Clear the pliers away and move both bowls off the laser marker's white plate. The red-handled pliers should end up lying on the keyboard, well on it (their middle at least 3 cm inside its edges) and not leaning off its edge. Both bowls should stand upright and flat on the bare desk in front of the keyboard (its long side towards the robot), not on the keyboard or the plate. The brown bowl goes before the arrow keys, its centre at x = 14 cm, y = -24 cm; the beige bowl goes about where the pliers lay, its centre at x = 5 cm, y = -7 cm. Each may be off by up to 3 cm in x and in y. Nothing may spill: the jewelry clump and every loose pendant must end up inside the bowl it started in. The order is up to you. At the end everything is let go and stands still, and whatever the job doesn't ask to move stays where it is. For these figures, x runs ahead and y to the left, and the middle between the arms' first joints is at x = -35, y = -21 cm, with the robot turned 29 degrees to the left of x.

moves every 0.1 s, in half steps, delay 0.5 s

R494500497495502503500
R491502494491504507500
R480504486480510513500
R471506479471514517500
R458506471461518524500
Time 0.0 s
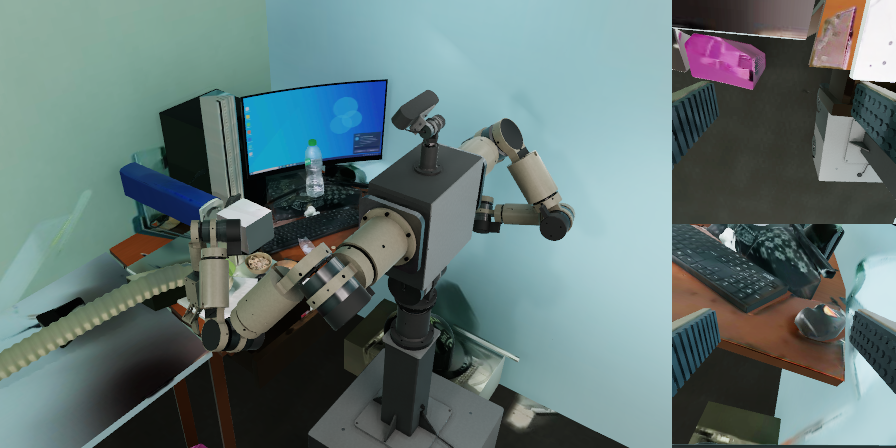C534 R566793714425537554547471584076e675754629 L413787548496600502558501582076e432752505

R449508465452522531500
R442506462448522532500e459528491
R436508459444520529500e460532499
R431508452447516528500
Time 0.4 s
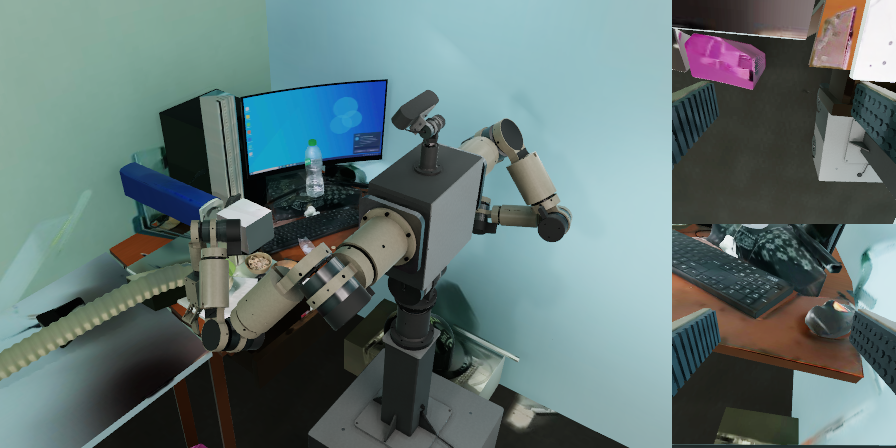C534 R562794711425538554554489583076e671756627 L413787548496600502558501582076e432752505

R429506450447514526500
R427506449446510521495e453536514
R426504447446508521495e454538523
R424504443449506516495
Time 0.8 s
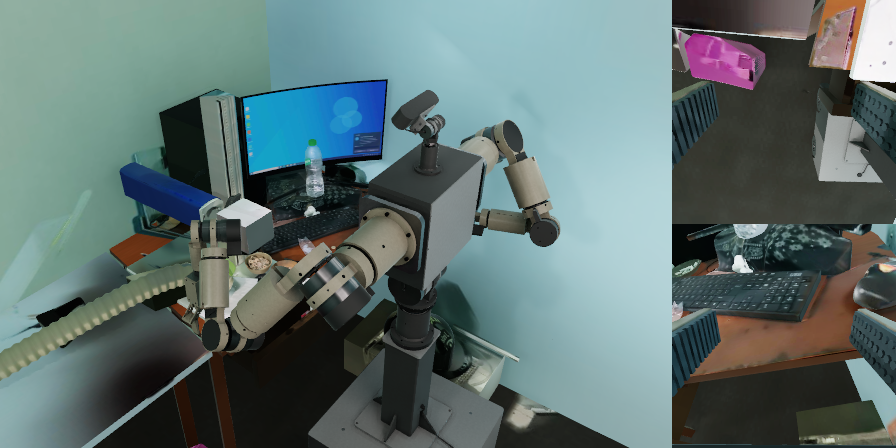C534 R549796703425542551565535568076e661762624 L413787548496600502558501582076e432752505

R423506438451504512500
R420502434452500508500e434538531
R420504432453496502500e429542547
R419500430462494498500
